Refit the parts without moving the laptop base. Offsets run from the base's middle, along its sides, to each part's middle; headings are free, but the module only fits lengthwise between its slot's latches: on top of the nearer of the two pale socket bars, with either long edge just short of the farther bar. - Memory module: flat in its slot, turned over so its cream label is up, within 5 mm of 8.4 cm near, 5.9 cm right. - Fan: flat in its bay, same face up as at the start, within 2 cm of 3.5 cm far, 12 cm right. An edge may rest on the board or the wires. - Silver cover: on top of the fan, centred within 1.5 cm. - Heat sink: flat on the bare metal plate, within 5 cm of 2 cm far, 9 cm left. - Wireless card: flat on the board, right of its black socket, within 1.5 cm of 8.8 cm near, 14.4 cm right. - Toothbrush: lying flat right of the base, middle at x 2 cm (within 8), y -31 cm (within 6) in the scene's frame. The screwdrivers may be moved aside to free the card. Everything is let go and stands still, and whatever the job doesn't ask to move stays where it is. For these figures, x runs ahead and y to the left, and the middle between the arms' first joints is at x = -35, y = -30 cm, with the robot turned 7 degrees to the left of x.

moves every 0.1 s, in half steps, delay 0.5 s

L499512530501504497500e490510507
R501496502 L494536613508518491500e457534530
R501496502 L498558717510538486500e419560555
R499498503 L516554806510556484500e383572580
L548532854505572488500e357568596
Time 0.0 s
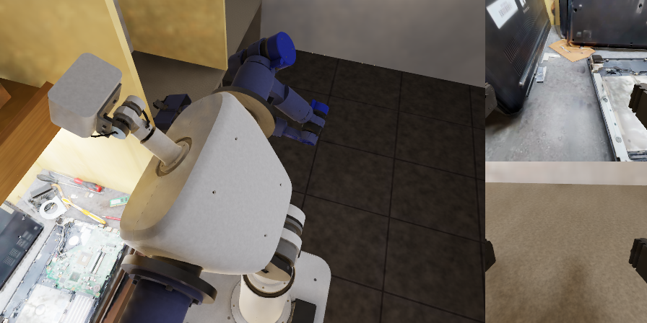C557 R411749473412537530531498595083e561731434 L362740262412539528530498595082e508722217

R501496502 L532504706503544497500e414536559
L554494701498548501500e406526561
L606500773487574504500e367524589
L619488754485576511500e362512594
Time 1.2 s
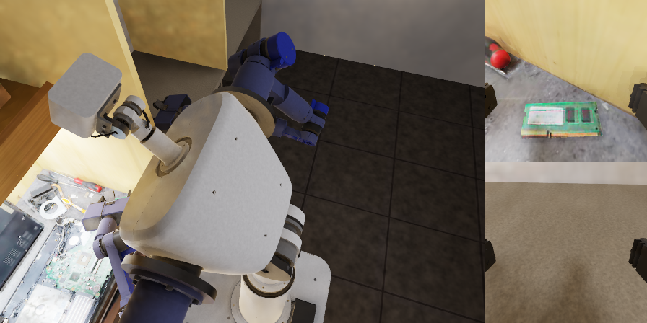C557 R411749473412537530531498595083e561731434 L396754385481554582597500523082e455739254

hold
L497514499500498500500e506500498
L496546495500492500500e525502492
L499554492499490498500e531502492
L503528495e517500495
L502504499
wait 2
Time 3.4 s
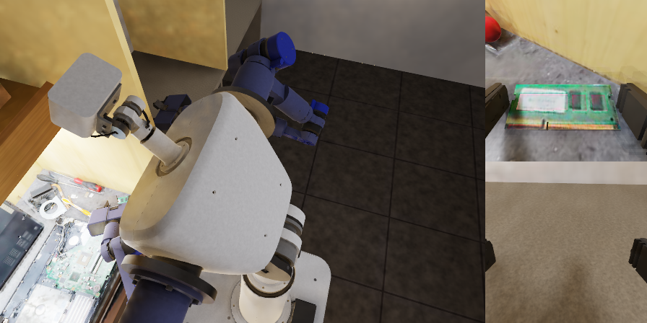C557 R411749473412537530531498595083e561731434 L396762384477554581596500527064e459739253

L500482500500500500504
L500464500
L491450480
L480440458
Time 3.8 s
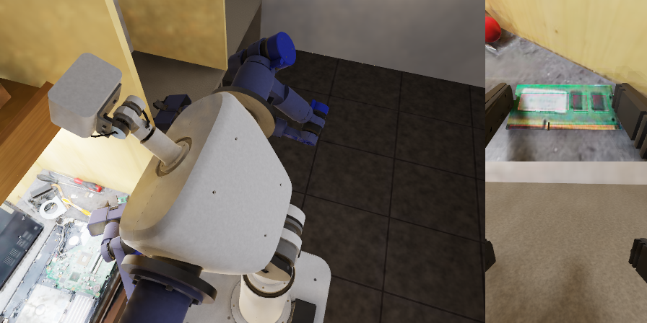C557 R411749473412537530531498595083e561731434 L396762384477554581596500527060e459739253

L476440451
L477438453
L485466473
L496492495
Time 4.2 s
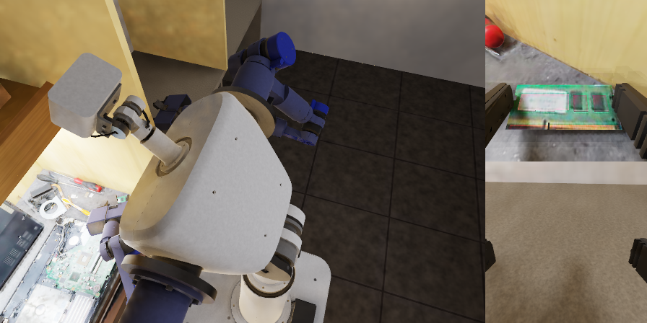C557 R411749473412537530531498595083e561731434 L396758383478555581596499527060e458739253

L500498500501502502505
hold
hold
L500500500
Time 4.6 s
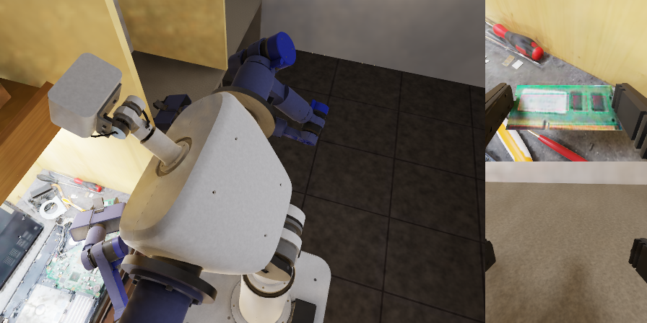C557 R411749473412537530531498595083e561731434 L391745373477554581596499528058e455739249

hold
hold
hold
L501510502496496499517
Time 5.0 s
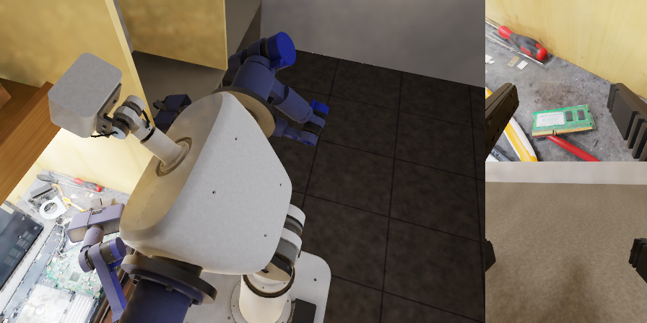C557 R411749473412537530531498595083e561731434 L391746373478554581596500527054e454739248

L499518503491492499517
L499518503493494498507
L501518502493494498500
L501518502493494498500
L501516502495494497500
L501510502496496499500
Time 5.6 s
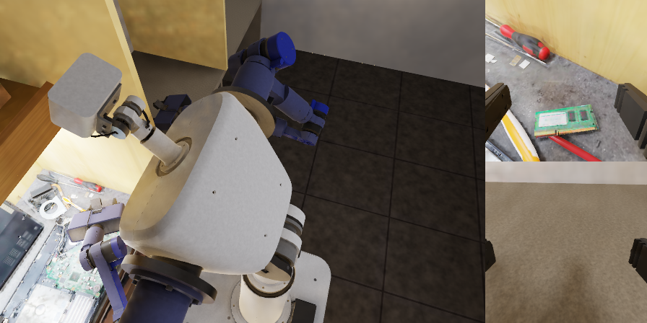C557 R411749473412537530531498595083e561731434 L391747373476556579596501529067e455739249

L501510502496498499500
L498512501496496499500
L500510500496496499500
L501508502497496499500
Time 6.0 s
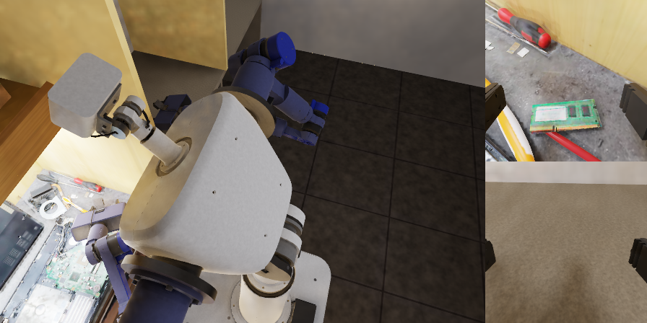C557 R411749473412537530531498595083e561731434 L390751374473561575594501534070e457739253

L501508502497496499500
L500510500496496499500
L500510500
L501510502497498499500
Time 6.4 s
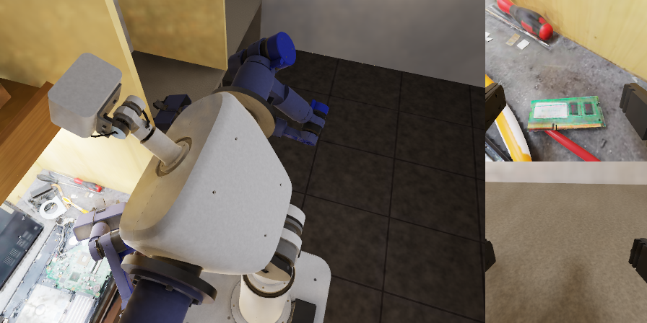C557 R411749473412537530531498595083e561731434 L390753374471563572593502536070e458738255

L500510500496496499500
L500508500496496499500
L501508502
L501508502497498499500
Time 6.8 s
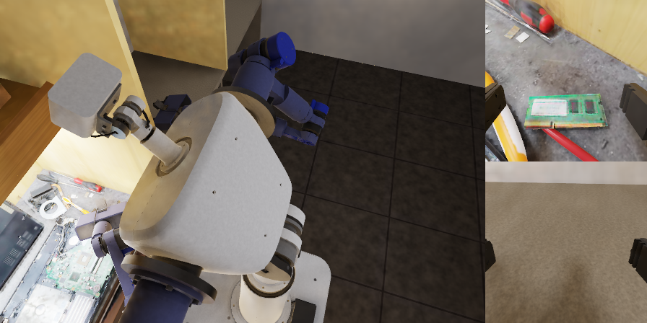C557 R411749473412537530531498595083e561731434 L390755374470565570593502538070e459738256

L498508501496496499500
L498504501
hold
hold
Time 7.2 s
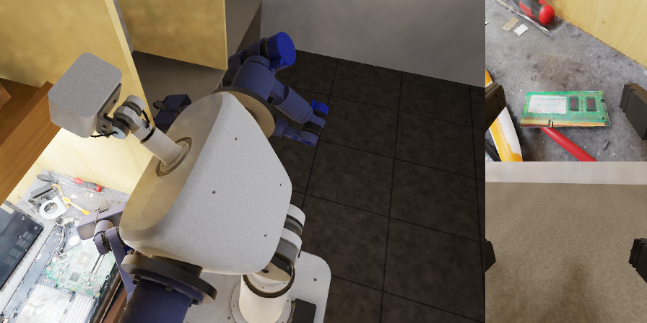C557 R411749473412537530531498595083e561731434 L390757374469567567592503540070e460738258

hold
L502508499501500497500e501500497
L501522497501502496500e505500496
L501524497e506500498
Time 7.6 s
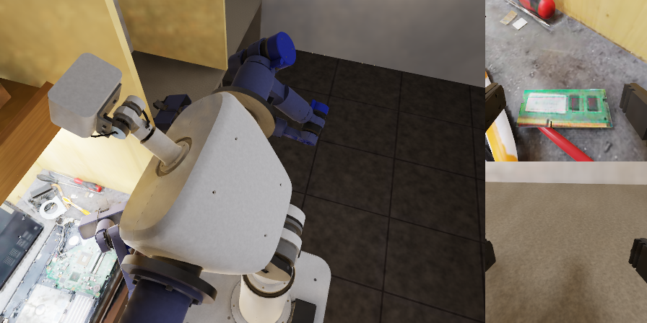C557 R411749473412537530531498595083e561731434 L390758375468568565591503541070e461738259

L502512499e504500499
hold
hold
hold
hold
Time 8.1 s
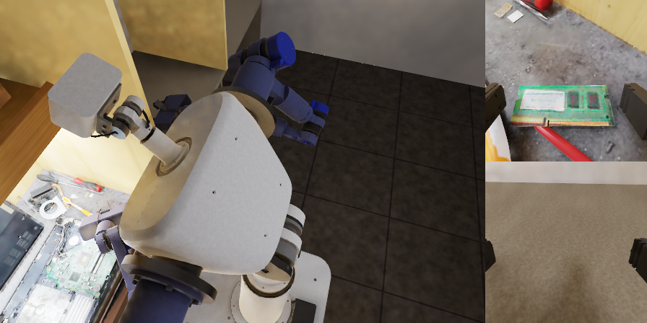C557 R411749473412537530531498595083e561731434 L390761374469569566591502541070e461738259

L500502500
hold
L500502500499500498494
L500502500500500500494
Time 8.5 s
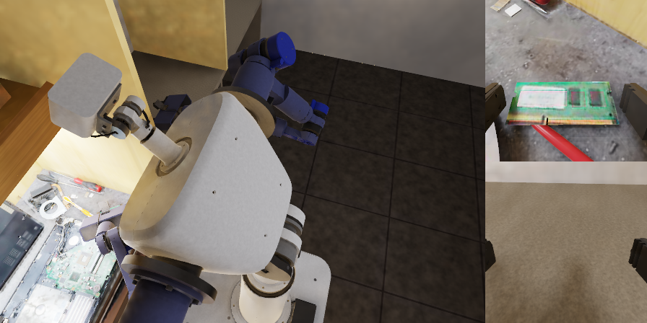C557 R411749473412537530531498595083e561731434 L391762374470569566591501541070e461738259

L500500500500500500489
L500500500500500500489
L500500500500500500491
L499502498500500500492
L500500500502500499494
L500500500500500500494
L500500500500500500504
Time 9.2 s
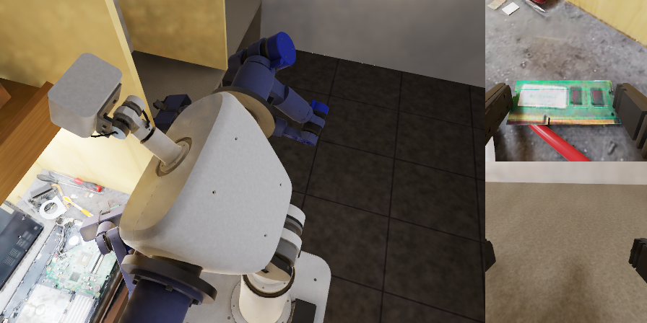C557 R411749473412537530531498595083e561731434 L391762374470569566591501541061e461738259

hold
hold
hold
L500482500
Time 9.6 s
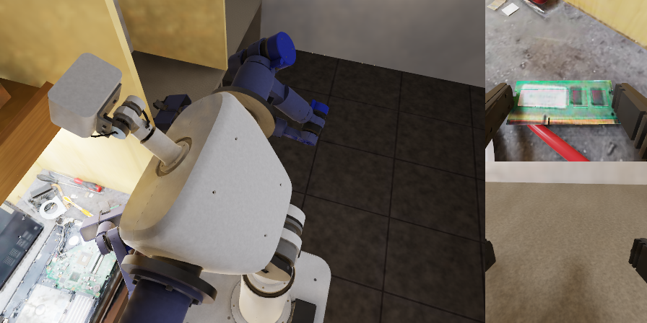C557 R411749473412537530531498595083e561731434 L391762375470569566591501541060e461738259

L500464500
L489450480
L478442459
L477438453
L478440452
L487466473
L494492494
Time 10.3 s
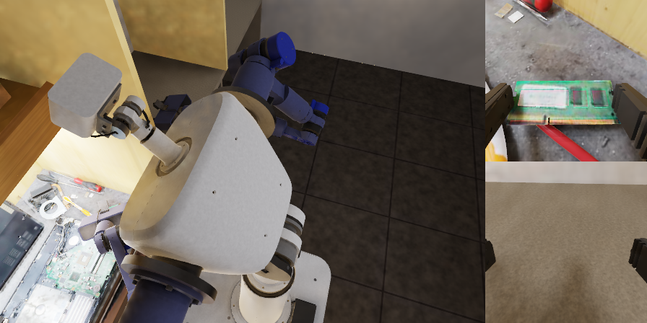C557 R411749473412537530531498595083e561731434 L391755373470569566591500540060e460738259

hold
hold
hold
Le501500502
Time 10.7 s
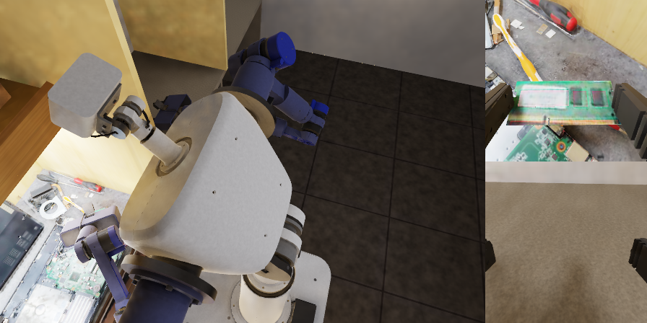C557 R411749473412537530531498595083e561731434 L386744364470569566591501541060e457738258

L497500499499502503500e503500501
L496500495496504508500e502500499
L493500490495506510500e504500499
L488502487494508513500e506500498
L487502485493510517500e508500498
L486502483490512520500e510500497
L483504480488514521500e510500499
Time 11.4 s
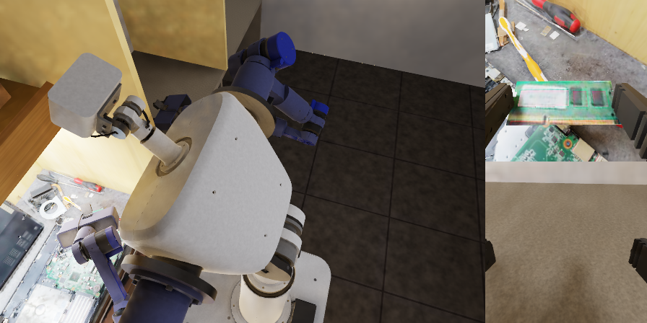C557 R411749473412537530531498595083e561731434 L385745363469569566592503539060e457738258

L481502479488514523500e510500497
L479502475486516523500e511500496
L479504473483518526500e511500496
L478504469482518529500e513500494
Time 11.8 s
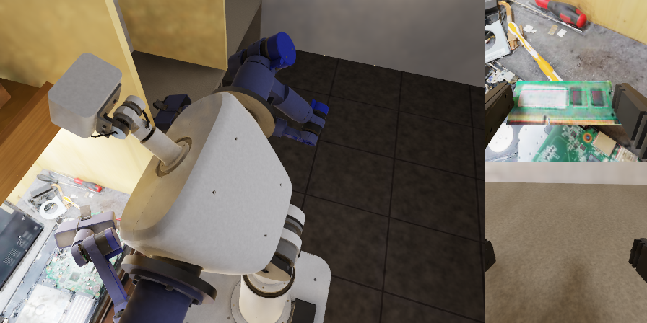C557 R411749473412537530531498595083e561731434 L383745361467569564593515532060e458738257

L477504467480520529500e515500495
L476504466478520530500e515500495
L478506463476520529500e515500495
L477506461474522529500e515500495
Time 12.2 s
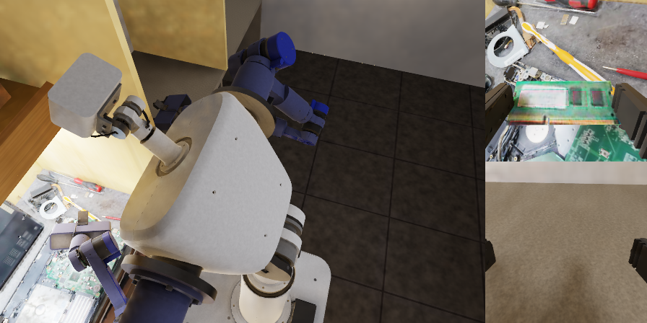C557 R411749473412537530531498595083e561731434 L378746355461569561591538516060e460738256

L477504461474522531500e517500495
L478506459472522530500e518500492
L478506457469524529500e515500495
L477506455469524529500e517500495
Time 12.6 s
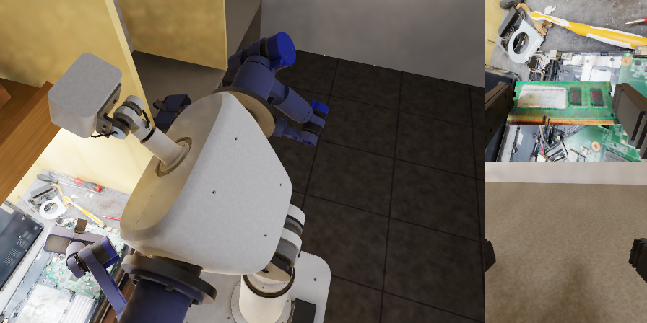C557 R411749473412537530531498595083e561731434 L373747348454569556581559493060e463738255

L479506454469522529500e519500494
L481506454467522527500e519498494
L483506453464524526500e515498495
L483506453466524526500e517498493
